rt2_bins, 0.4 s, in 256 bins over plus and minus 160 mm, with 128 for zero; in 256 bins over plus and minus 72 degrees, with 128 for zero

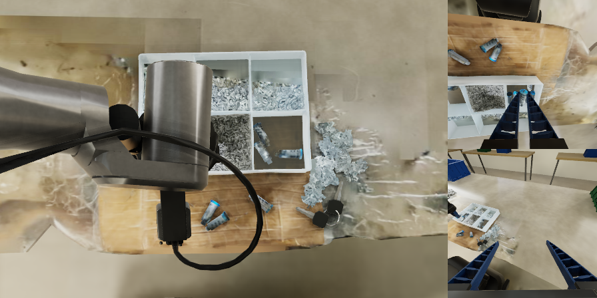R 241 -413 239, 75 31 -59, 39 -92 0, 101. L 304 80 64, 1 11 -99, -11 99 11, 13. Camera 190 -2 893, 15 0 -99, 2 -100 0

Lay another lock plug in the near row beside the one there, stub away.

0 128 128 128 128 128 128 0 125 129 109 130 128 139 255
